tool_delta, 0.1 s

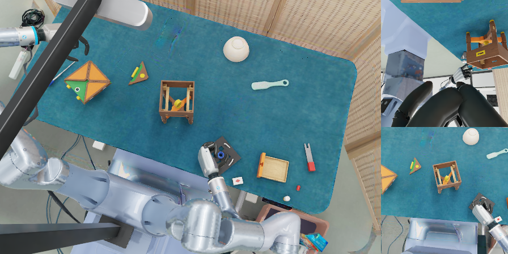R 113 1135 266, 49 72 49, -77 10 63, 63, tips -26 81 131, -41 131 149, -39 76 93, -50 75 74, -64 75 60. L -380 945 552, 51 64 -57, 74 1 67, 30, tips 11 94 122, 34 115 149, 30 72 85, 43 78 70, 57 75 56. Camera 1224, 0 95 30, 100 0 0

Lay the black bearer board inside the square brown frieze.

R506494509503514514506t500500500i500500500 L500500500500500500504t500500499r500500500
